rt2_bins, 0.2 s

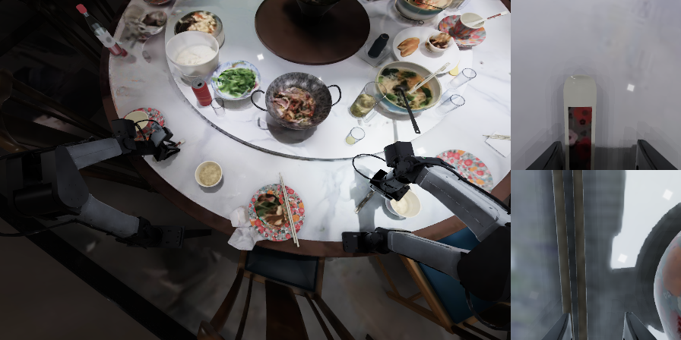R 185 -449 34, -6 -23 -97, -68 -70 21, 29. L 368 383 17, 39 -54 -74, -76 -65 7, 39. Camera 42 1 718, 31 3 -95, 2 -100 -3

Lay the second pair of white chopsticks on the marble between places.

0 127 140 151 132 126 137 178 127 127 146 129 128 128 150
